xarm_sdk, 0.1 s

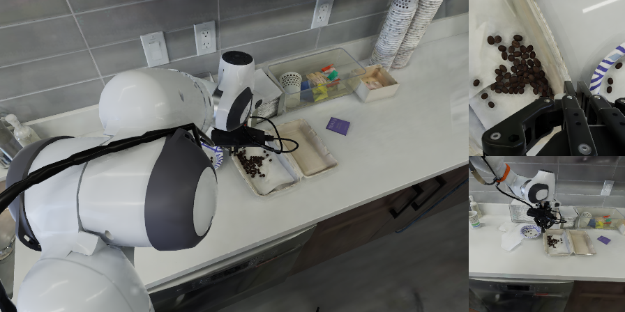R 590 -177 255, 0 3 -100, 9 100 3, 10. Camera 23 -131 998, 59 -5 -80, -9 -100 0
arm.set_servo_cartesian([589.8, -177.1, 254.5, 178.2, 0.1, 175.0])
arm.set_gripper_position(97)

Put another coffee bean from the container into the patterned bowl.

arm.set_servo_cartesian([590.2, -142.9, 254.6, 179.7, -0.3, 174.0])
arm.set_gripper_position(0)
